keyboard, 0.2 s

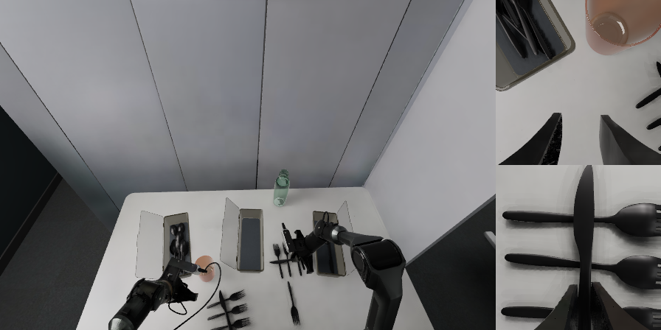R 192 954 382, -34 94 -4, -15 -1 99, 9. L -220 849 240, 8 94 33, 97 0 -22, 26. Camera 976, 0 73 68, 100 -1 0

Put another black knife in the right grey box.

R> d2 r23 s1 x9
